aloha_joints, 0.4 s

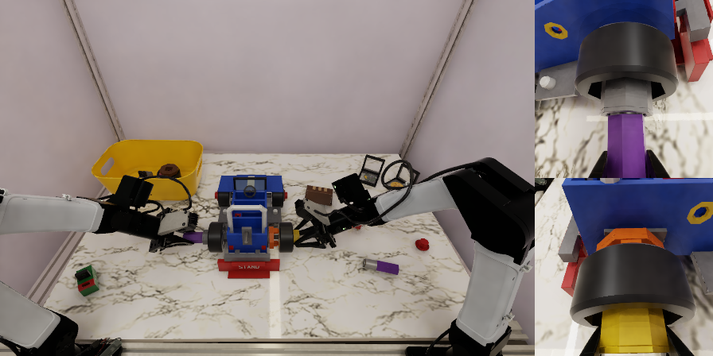R joints 30 108 54 0 -53 -40, 282 -89 58, -7 87 -49, 99 2 -10, 39. L joints -19 86 38 -9 38 65, 278 206 59, 23 -70 -67, -96 -4 -29, 28. Camera -161 -1 647, 76 0 -65, 0 -100 1
[-0.326, 1.507, 0.666, -0.157, 0.657, 1.143, 0.30, 0.523, 1.882, 0.942, 0.007, -0.916, -0.702, 0.41]

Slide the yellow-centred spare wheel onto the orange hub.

[-0.326, 1.507, 0.666, -0.157, 0.657, 1.143, 0.00, 0.562, 1.902, 0.963, 0.045, -0.885, -0.652, 0.00]
